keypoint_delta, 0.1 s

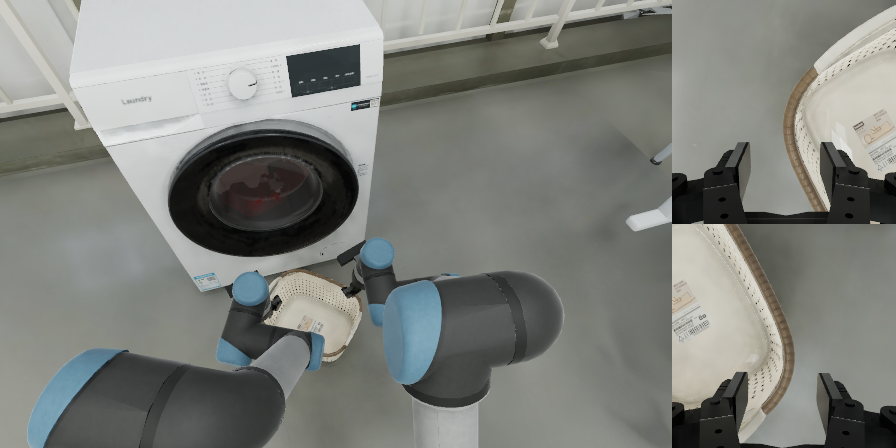R 68 1044 501, -10 98 16, 83 -1 56, 42. L -214 1050 412, -10 99 14, 83 0 56, 43. Camera 1273, 0 82 58, 100 0 0

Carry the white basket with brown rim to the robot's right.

R499552510500501495499501497 L498549509503499503497499496
